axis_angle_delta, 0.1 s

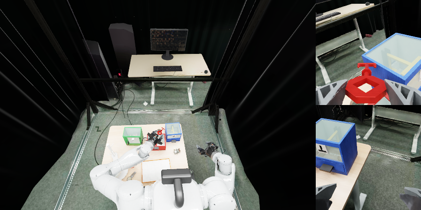R 361 -294 241, 78 24 -57, 30 -96 0, 79. L 498 49 213, 79 -49 -38, -59 -78 -22, 42. Camera -57 72 1274, 64 -1 -77, -3 -100 -1

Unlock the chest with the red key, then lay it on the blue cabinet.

left position: 0.2 -2.5 -0.8; rotation: -0.62 -0.37 0.69 9.5; gripper: 0.0
